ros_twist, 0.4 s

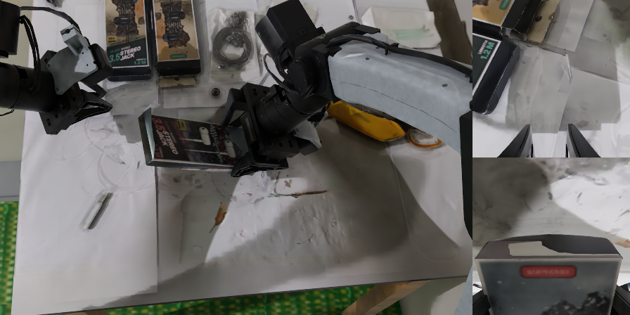R 301 -42 56, -13 55 -82, -98 -20 2, 70. L 389 158 44, 27 -65 -71, -92 -40 1, 25. Camera 5 -2 713, 39 -6 -92, -3 -100 5

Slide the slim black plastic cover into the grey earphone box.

right_twist: {linear: {x: 0.000, y: 0.000, z: 0.000}, angular: {x: 0.00, y: 0.00, z: 0.00}}
right_gripper: {position: 0.066}
left_twist: {linear: {x: 0.010, y: 0.079, z: 0.000}, angular: {x: -0.01, y: 0.01, z: 0.02}}
left_gripper: {position: 0.025}
